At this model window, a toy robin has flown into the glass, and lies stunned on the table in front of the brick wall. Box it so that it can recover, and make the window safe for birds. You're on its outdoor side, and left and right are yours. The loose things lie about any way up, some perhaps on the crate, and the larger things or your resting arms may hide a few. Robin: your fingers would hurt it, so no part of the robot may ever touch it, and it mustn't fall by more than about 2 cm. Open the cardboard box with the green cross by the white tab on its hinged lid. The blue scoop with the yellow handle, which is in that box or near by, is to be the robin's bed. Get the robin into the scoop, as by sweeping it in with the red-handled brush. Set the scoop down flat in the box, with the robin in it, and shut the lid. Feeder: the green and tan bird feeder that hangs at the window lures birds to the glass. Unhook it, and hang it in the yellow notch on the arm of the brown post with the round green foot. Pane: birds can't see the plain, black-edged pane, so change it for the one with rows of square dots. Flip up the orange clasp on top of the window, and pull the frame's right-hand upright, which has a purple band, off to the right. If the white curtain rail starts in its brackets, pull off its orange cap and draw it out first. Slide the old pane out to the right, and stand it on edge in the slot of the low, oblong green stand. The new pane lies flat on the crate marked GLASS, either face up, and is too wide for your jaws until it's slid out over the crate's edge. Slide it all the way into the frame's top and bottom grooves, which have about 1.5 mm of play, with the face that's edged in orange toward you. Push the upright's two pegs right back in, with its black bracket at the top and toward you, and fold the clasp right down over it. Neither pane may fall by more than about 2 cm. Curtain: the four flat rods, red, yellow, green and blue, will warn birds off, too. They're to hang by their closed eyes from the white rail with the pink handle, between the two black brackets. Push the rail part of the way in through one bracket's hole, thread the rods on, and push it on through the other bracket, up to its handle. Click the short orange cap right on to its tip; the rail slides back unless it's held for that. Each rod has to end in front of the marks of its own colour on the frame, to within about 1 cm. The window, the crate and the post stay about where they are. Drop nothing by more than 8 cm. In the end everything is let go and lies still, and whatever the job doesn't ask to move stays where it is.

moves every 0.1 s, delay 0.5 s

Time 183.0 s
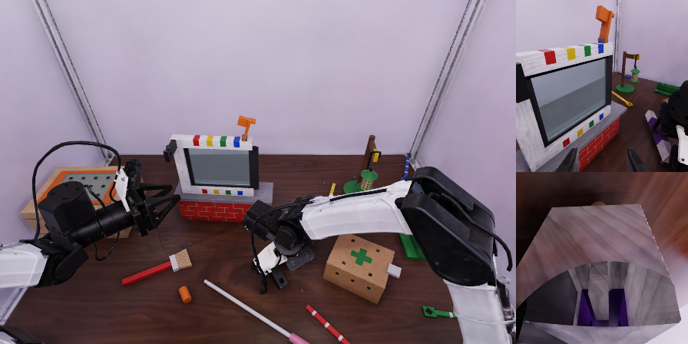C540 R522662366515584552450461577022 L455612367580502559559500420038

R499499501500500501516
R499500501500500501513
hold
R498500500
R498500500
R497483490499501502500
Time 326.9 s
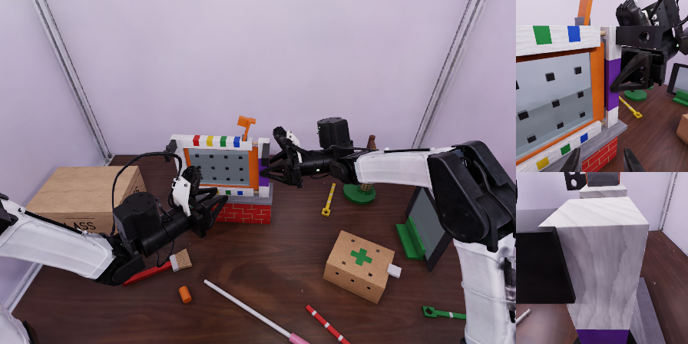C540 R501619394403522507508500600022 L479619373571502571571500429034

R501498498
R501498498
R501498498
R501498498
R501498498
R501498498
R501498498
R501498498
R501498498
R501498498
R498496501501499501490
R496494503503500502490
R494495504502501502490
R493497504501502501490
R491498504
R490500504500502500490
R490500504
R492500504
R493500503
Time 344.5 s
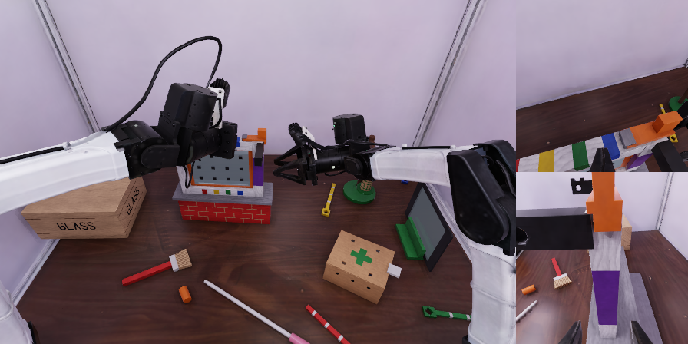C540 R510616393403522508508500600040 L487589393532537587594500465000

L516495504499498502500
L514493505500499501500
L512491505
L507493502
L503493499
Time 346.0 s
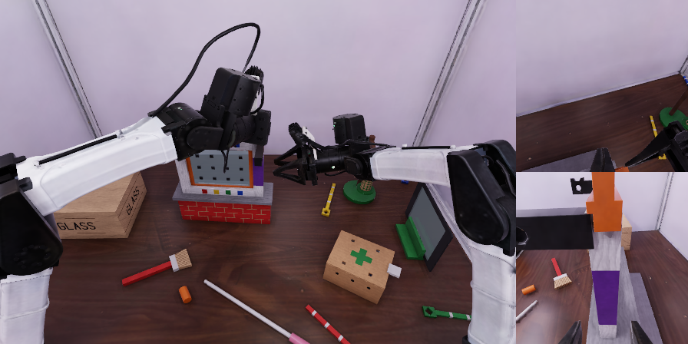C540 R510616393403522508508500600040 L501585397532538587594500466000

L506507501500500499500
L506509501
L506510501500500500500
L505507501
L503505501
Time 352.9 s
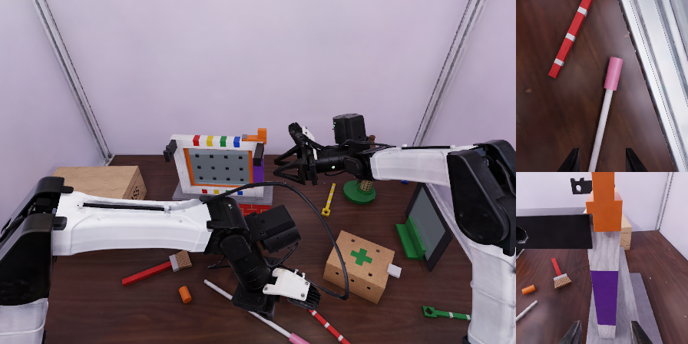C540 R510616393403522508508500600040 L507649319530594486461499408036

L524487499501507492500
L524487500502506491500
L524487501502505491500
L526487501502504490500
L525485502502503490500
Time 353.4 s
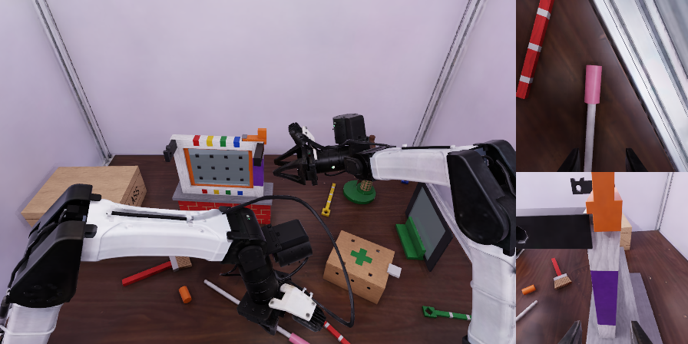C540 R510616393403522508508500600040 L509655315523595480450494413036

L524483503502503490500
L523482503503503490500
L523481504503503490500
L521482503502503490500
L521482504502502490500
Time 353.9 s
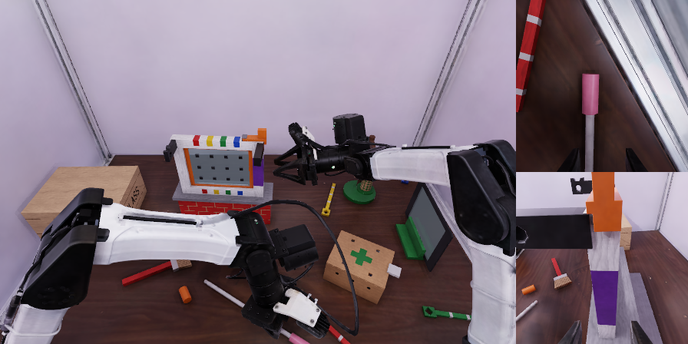C540 R510616393403522508508500600040 L510657314522595480448494415036

L518484503502502491500
L514488502501502493500
L509492501501501495500
L505495500500501497500
L502498500
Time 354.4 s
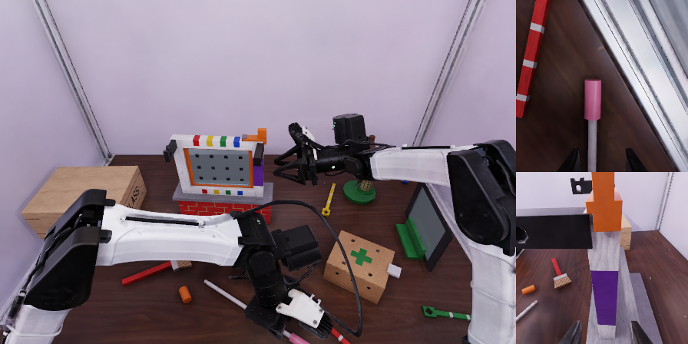C540 R510616393403522508508500600040 L512655314524595480447496415036

L500498500
hold
hold
L506512499501498498500
L512525498501497497500
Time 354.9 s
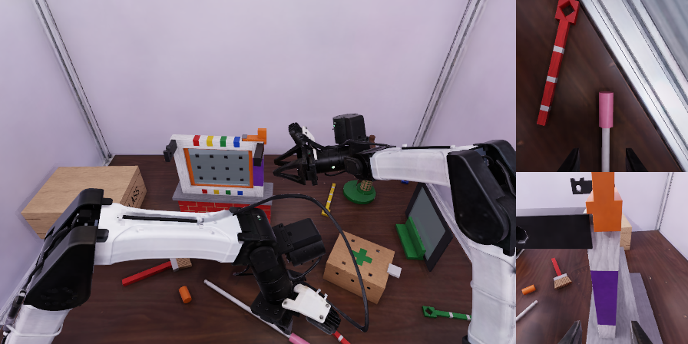C540 R510616393403522508508500600040 L516653314529594480445500416036

L511535494500497498500
L505543491499497502500
L502540493499498504500
L502533496499498504500
L501525497500499503500
L500521497500499504500
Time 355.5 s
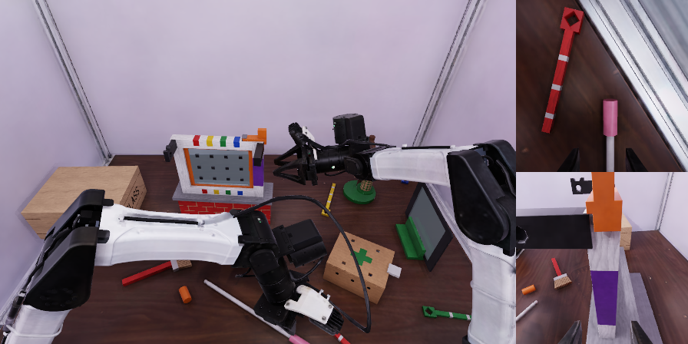C540 R510616393403522508508500600040 L519654314533593481445502417036

L499516498500499503500
L498514499500499504500
L498511501500498503500
L498508502
L498508501500498502500
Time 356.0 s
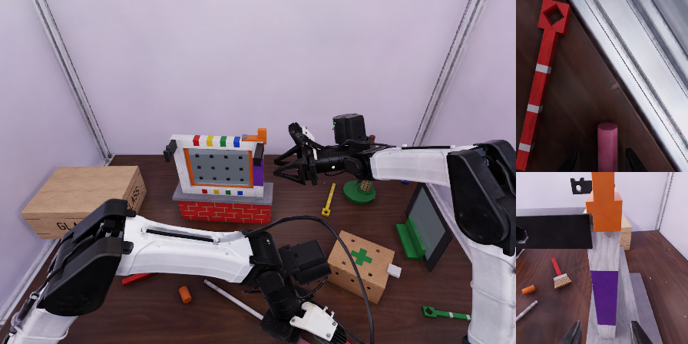C540 R510616393403522508508500600040 L521664311532593480444502417036

L498508501
L498508501
L497507501
L498505501501499502493
L498502501501499501493
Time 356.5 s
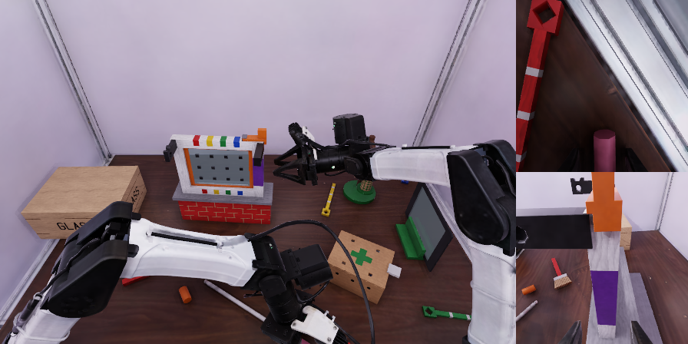C540 R510616393403522508508500600040 L521665310531593480444501417036

L498502501501500501495
L498502502
L498502501
L498502501
L498502501501500501492
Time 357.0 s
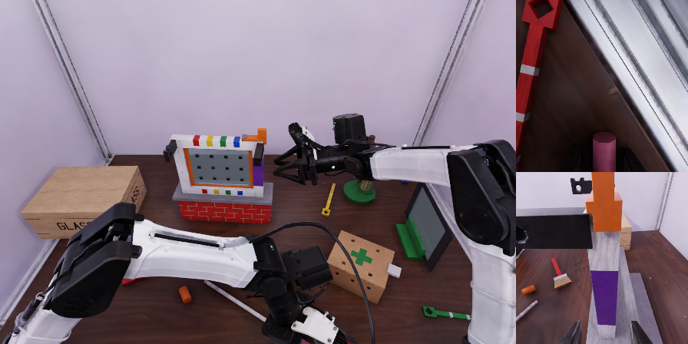C540 R510616393403522508508500600040 L521667310530593480445500417030

L498502501501500501492
L498502501500500501495
L498502501
L498502501
L498502501
L498502501500500501492
L498502501500500501492
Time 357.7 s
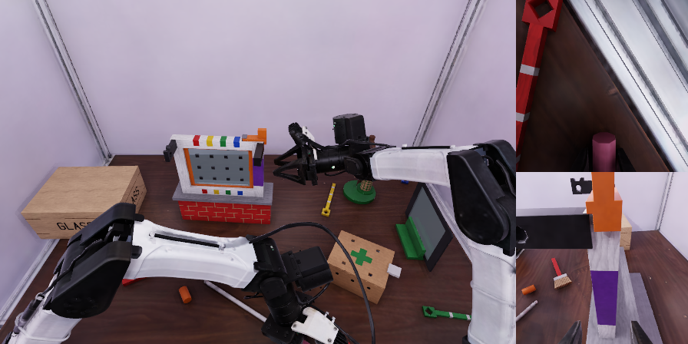C540 R510616393403522508508500600040 L521667310530593480445500416023

L498502501500500501494
L499502500
L499502500
L499502500
L499502500500500501484
L499502500500500501484
L499502500500500501485
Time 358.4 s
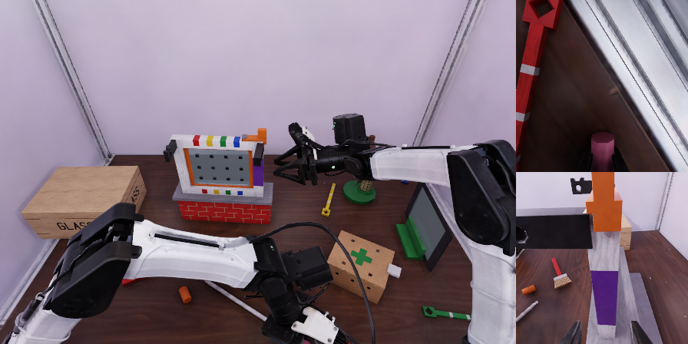C540 R510616393403522508508500600040 L521667310530593480445500416016

L499502500
L499502500
L496485499
L492469499499500503490
L494463499500500502490
L499458499
L505464499500501496490
L506469498499501494490
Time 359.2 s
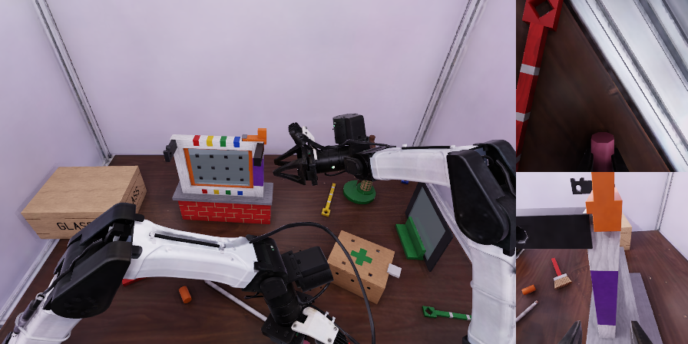C540 R510616393403522508508500600040 L521667310530593480445500416015

L506474498499501494490
L507475498499501494490
L507475498499501493490
L508475498499501493490
L508475498499501493490
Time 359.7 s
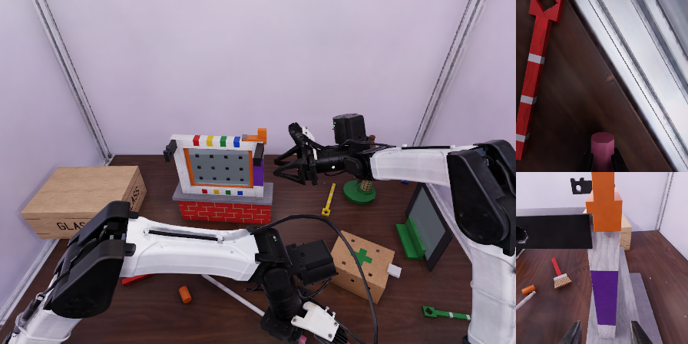C540 R510616393403522508508500600040 L519662311524595482446498416015

L508475498499501493490
L508476498499501493490
L507477498499501493490
L506480498499501494490
L505487498499501496490
L503496499
L500503499
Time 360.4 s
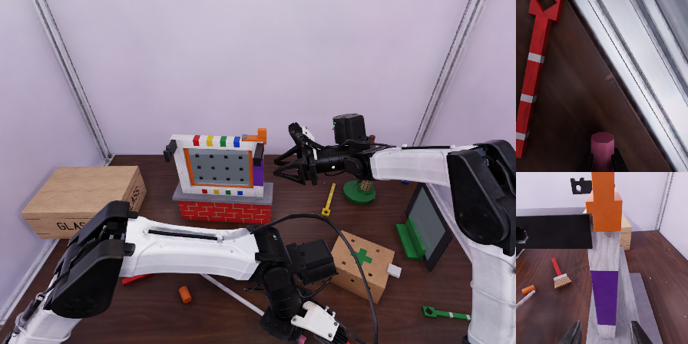C540 R510616393403522508508500600040 L519661311524595481446498416015

L498506500
L498506500
L498506500
L498506500
L499506500
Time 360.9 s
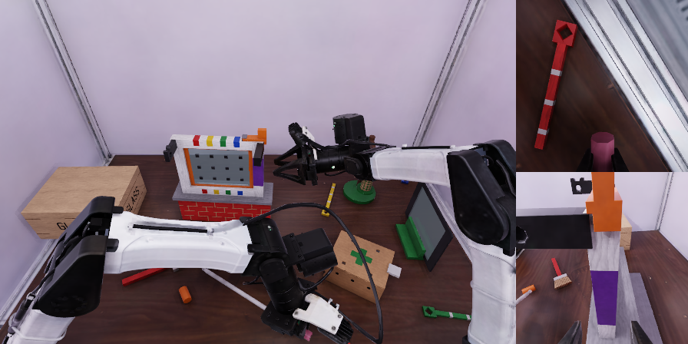C540 R510616393403522508508500600040 L521655311530593480445500417015

L499506500
L499506500
L499505500
L499505500
L499505500
L499505500
L499505500
L499504500
L499502500
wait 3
L497497513500491498490
L494494526499483496490
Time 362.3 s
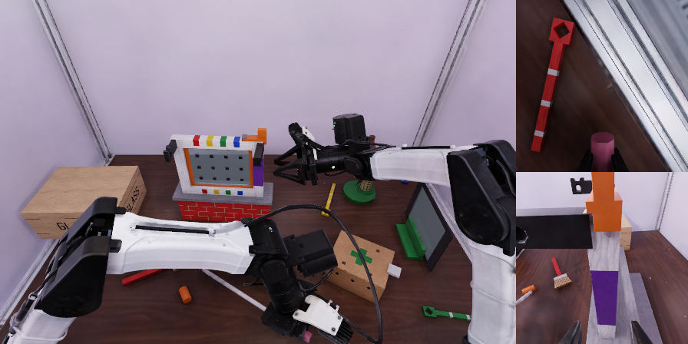C540 R510616393403522508508500600040 L521656310529593480444500417016

L488485535498478494490
L486466543499475490490
L493453538501478487490
R496494497495504501500 L493448533502479485490
R493487494491509502500 L490453530501479486490
R492485493490510503500 L488464526500481490490
R494477482488511503500 L484465529500480490490
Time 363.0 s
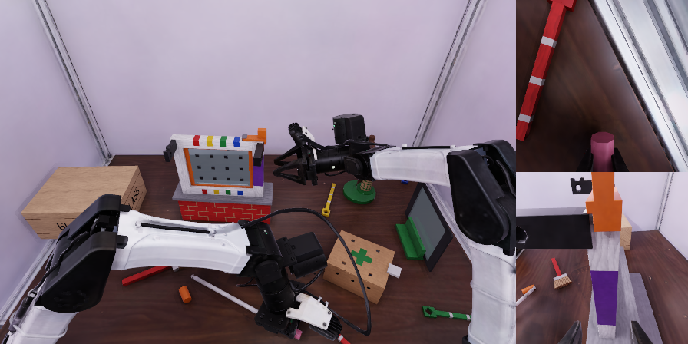C540 R510616393403522508508500600040 L515660317529594481458495410015

R496467473488512504500 L483463532500478488490
R499467474489511504500 L483466526500481489490
R500467470488512504500 L482462528500480488490
R501472469485513503500 L481461528501479487490
R502484473485512501500 L483468523500481489490
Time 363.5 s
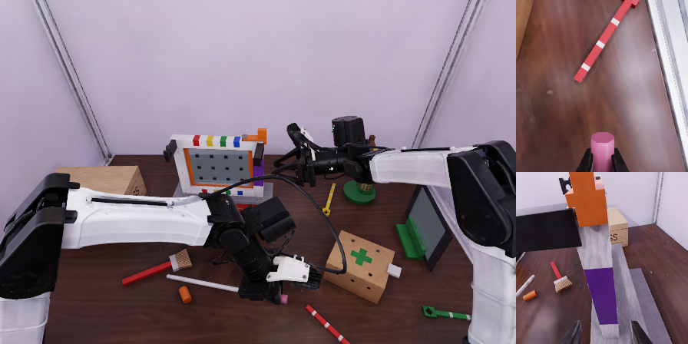C540 R508617392404524512515511598040 L509649327542590489479498402016

R500481471485512501500 L479468523500480488490
R499480471485513500500 L478467525500479487490
R500488475486512500500 L480472521501482488490
R495481479489513500494 L477469522501480487490
R492476485490514500494 L476468522501479486490
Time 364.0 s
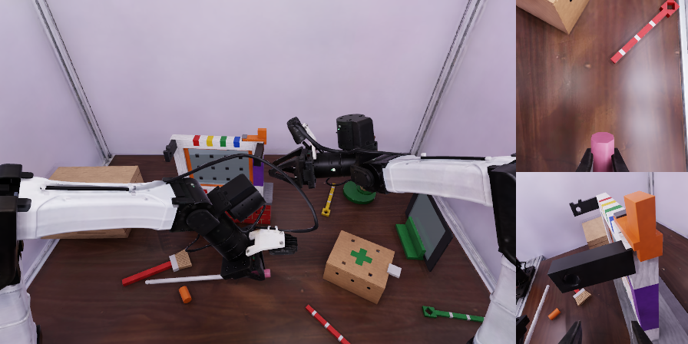C540 R507607380405523520526526593040 L499641336549587497502496400016

R493482491492512499500 L480473518501482488490
R485488496491514497500 L476472520501480487490
R478491502490516494500 L474472520501479486490
R481493503492514495500 L479478516501483488490
R473498504491513494500 L477476516502482487490
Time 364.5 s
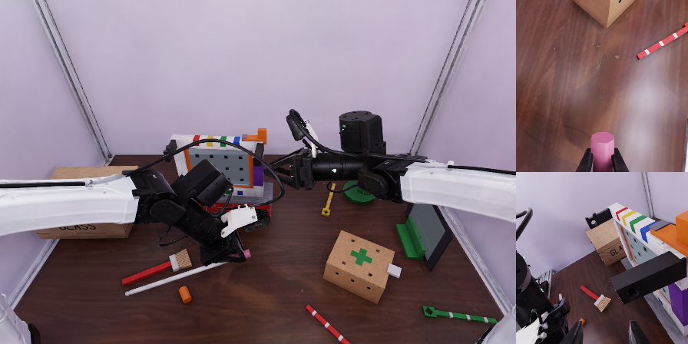C540 R504599370407526528536538585035 L489636342556583507523492403015

R471506507490514492500 L478476515502482486490
R471505507491512492500 L478480513501483487490
R466501505492511492500 L475478515502481486490
R466500504492511492500 L475478515502481485490
R471498507494511493500 L478482512502483486490
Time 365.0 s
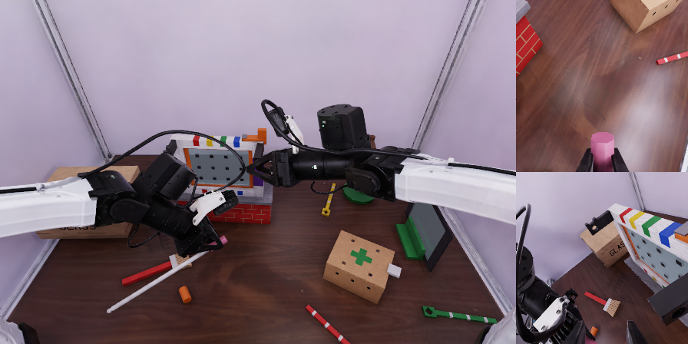C540 R496596367411532534545544578035 L479631347560578517542488410016

R468500505493511493500 L473481512502481485490
R468503504493511492500 L471481512502479483490
R466497506494510494500 L465484511502476482490
R469495506496508495500 L463484511503475481490
R478493506498506497500 L465485512503475481490
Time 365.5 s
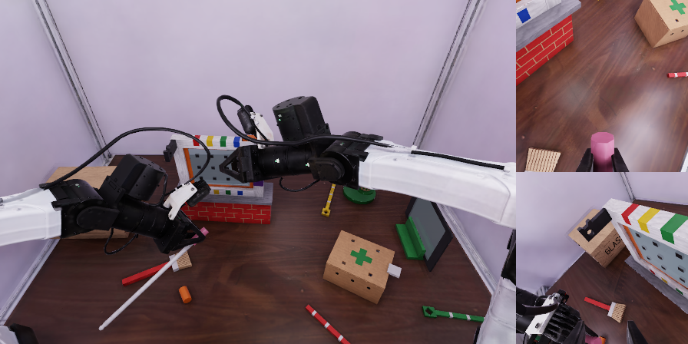C540 R480595369419543539557546568035 L467629350563572530559480422016

R484489508500504499500 L464486514503474481490
R493492506500503500500 L465485519503473481490
R497495503 L466484523504472482490
L469480530504472483490
L471478535503471483490
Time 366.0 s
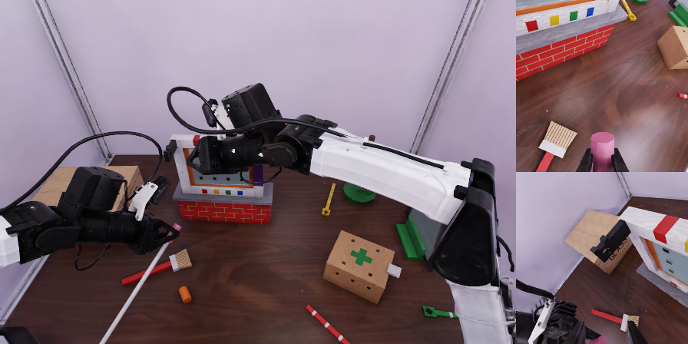C540 R465593371424549542564547561035 L452628352563563546574469441015

R500497501 L471478539502471483490
R499496501 L471481540501472484490
R499496501 L470476540503473483490
R499497500 L470466540506474483490
R499499500 L478461533509479485490
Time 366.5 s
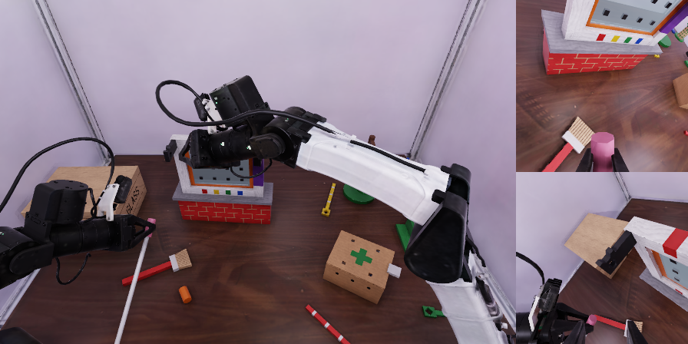C540 R464592372425550543565547560035 L440627358556554563582454467015

L477456534511479485490
L473455534512478484490
L465457536511475483490
L461458535511473482490
L460458533511474481490
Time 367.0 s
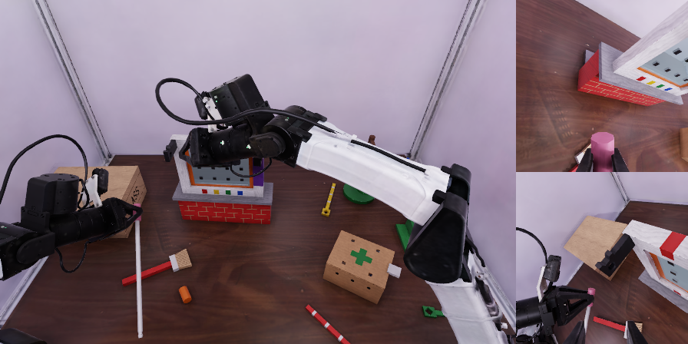C540 R464591373425549544566547559035 L430627368543552574581442493016

L459459531512474481490
L457458529513474481490
L456458527514474481490
L454457525515474481490
L453457524516474481490
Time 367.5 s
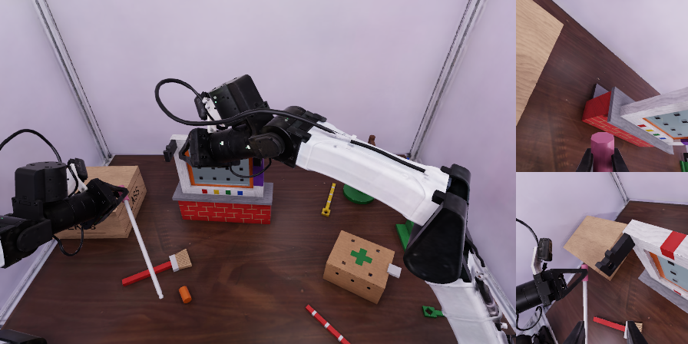C540 R464591373425549544566547559034 L419620378528544585569429514016

L452457521517475481490
L451457519517475481490
L450456516518475482490
L449455515519475482490
L449457512520476483490
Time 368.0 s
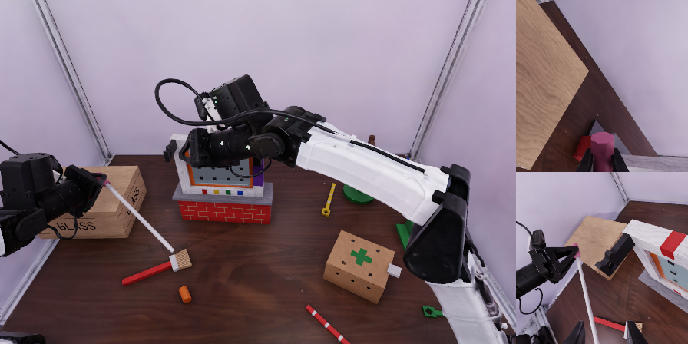C540 R464591373425549544566547559035 L406616385511538592550418528016

L451459510519477485490
L462462507517482489490
L468463505516485491490
L470465504515487493490
L472467504514488495490
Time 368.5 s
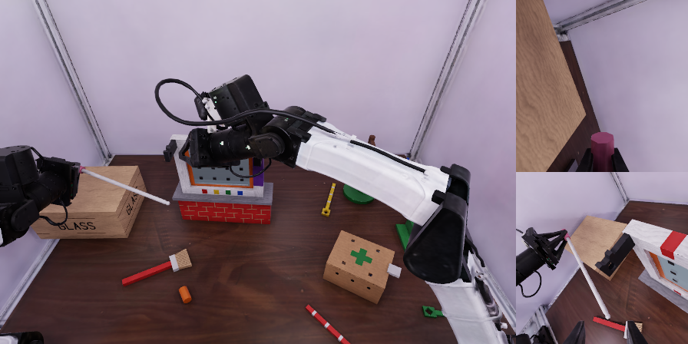C540 R464591373425549544566547559034 L389611391491530595523408531016

L478470502512489497490
L486471501511490498490
L494470501510493499490
L499470501510496500490
L503470502510498501490
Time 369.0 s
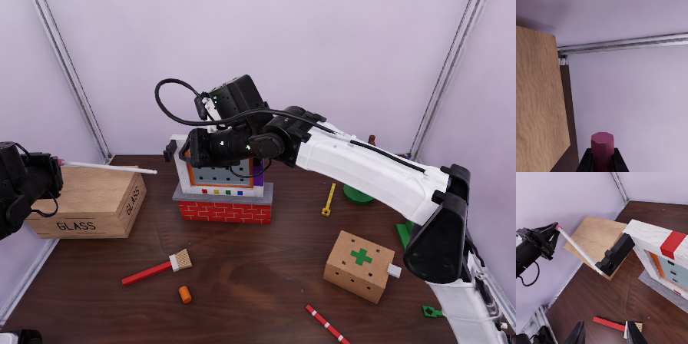C540 R464591373425549544566547559034 L377608392477525594505404527016

L507471502509499501490
L507471501509500501490
L507471501509500501490
L505471500509499501490
L504472500509499501490
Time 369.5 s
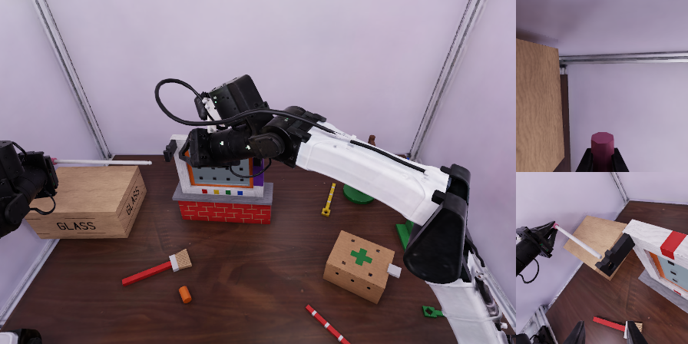C540 R464591373425549544566547559034 L374608392472525593500403526016

L501473500509498500490
L498474499509497500490
L498474499508497500490
L498474499508497501490
L498474499508498501490
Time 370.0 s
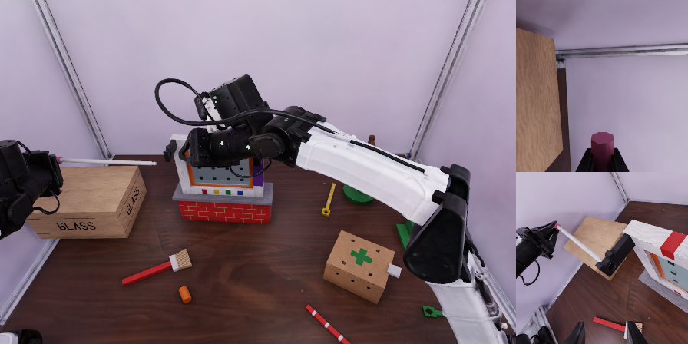C540 R464591373425549545566547559034 L378607393475524594501403525016

L498476500508498501490
L498481501506498500490
L499489501504499500490
L500495501
hold
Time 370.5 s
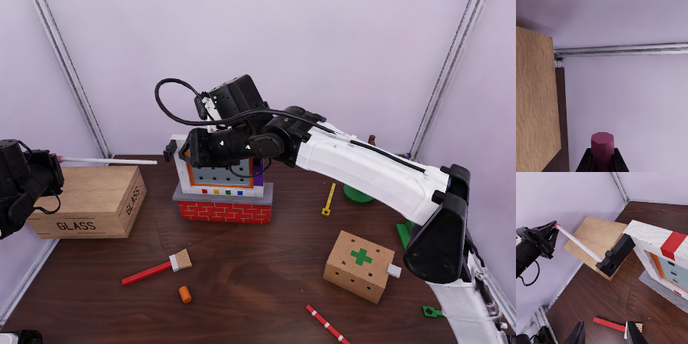C540 R464591373425549545566547559034 L378605392474522594501403523016

hold
hold
hold
hold
hold
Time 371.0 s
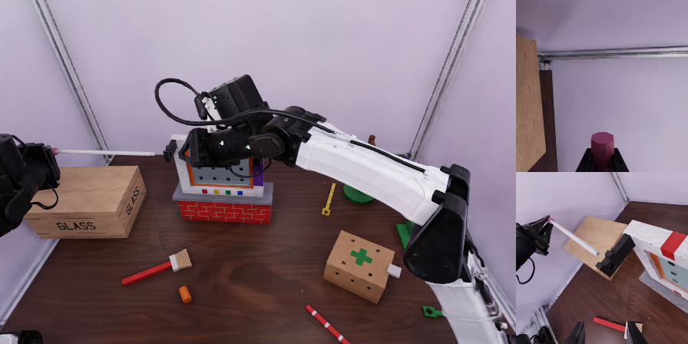C540 R464591373425549545566547559034 L377600392473517595501402518016

L505501499
L509500497
L511500496
L507501495
L504506496498498500490
L503510498496497500490
L505512500496498500490
L506512500496499500490
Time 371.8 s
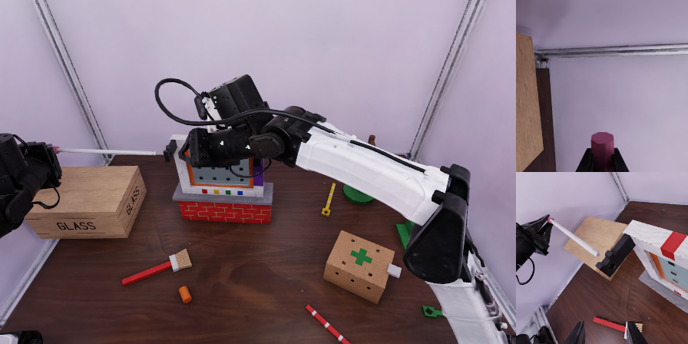C540 R464591373425549545566547559034 L380599392474515595501401516016

L505512501496499500490
L503512500496499500490
L500512500496499500490
L498512500496499500490
L498512500496499500490
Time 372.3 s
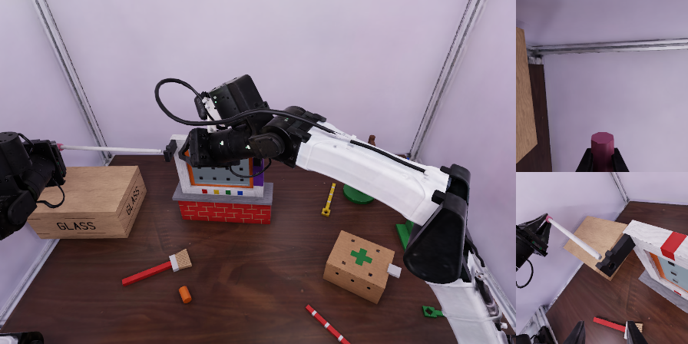C540 R464591373425549545566547559034 L383597392474514595502401515016

L498512500496499500490
L498512500496499500490
L498512500496499500490
L499511500497499500490
L499510500497499500490
L500508499
L500507499
L501505499
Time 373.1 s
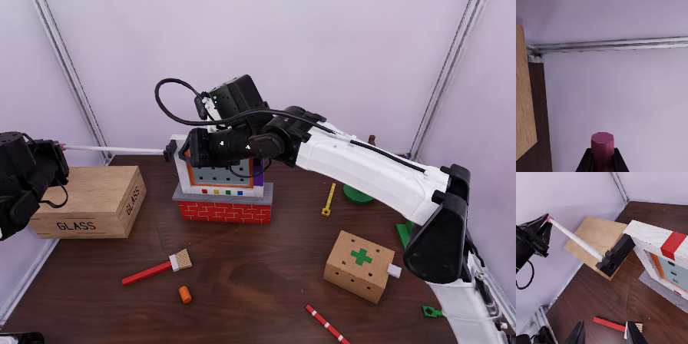C540 R464591373425549545566547559034 L383597392473514595502401515016

L501503500
hold
hold
hold
L502498500
